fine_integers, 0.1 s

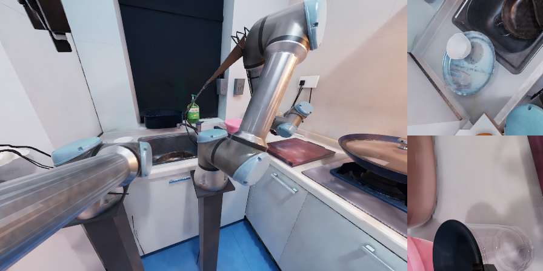R 266 -739 309, 75 -14 -64, -63 12 -77, 4. L -20 169 695, 52 24 -82, -58 -61 -54, 88. Camera -425 -63 607, 89 -25 -38, -26 -97 1
26619,-73872,30916,-15561,18825,-8741,398,-1950,16921,69541,-24195,10492,-5524,8752

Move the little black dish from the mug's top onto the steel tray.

26540,-73802,32057,-15564,18821,-8748,0,-1948,16914,69526,-24199,10497,-5526,8760
